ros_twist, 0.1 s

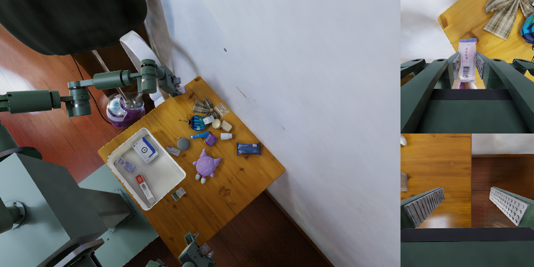R 313 -424 97, 30 1 -95, 1 -100 -1, 85. L 669 201 67, 29 -5 -96, -49 -86 -11, 28. Camera 391 -299 1239, 18 21 -96, 77 -64 0

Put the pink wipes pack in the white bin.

right_twist: {linear: {x: 0.000, y: 0.000, z: 0.000}, angular: {x: 0.00, y: 0.00, z: 0.00}}
right_gripper: {position: 0.085}
left_twist: {linear: {x: 0.000, y: 0.000, z: 0.000}, angular: {x: 0.00, y: 0.00, z: 0.00}}
left_gripper: {position: 0.022}
